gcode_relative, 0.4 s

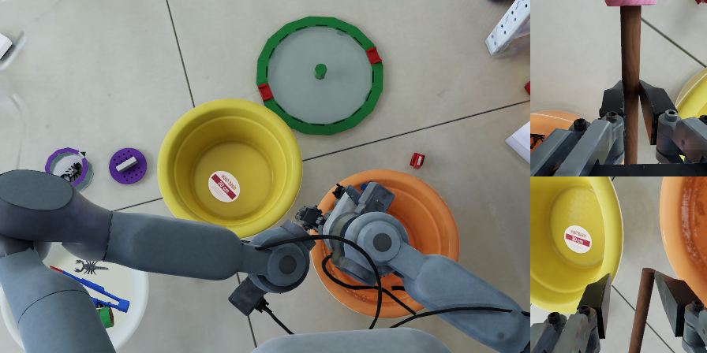R 318 -39 194, 28 27 -92, -51 -77 -38, 39. L 227 41 167, 3 4 -100, 69 72 5, 13. Camera 112 53 1433, 23 -1 -97, -6 -100 0

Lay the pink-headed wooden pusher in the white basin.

T1 G91 G1 X99.0 Y-21.5 Z-24.8 A-7.1 B-10.1 C13.0 S39.7
T2 G91 G1 X2.9 Y84.5 Z21.9 A2.6 B3.6 C30.1 S0.0
